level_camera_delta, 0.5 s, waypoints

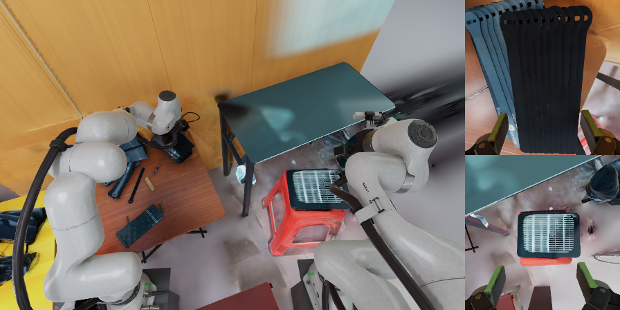R 410 751 523, -4 88 47, 100 2 5, 91. L -293 1053 818, -8 99 11, 72 -2 70, 91. Camera 1140, -1 82 57, 100 1 0

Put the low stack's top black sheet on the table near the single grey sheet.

L505516504498502497500
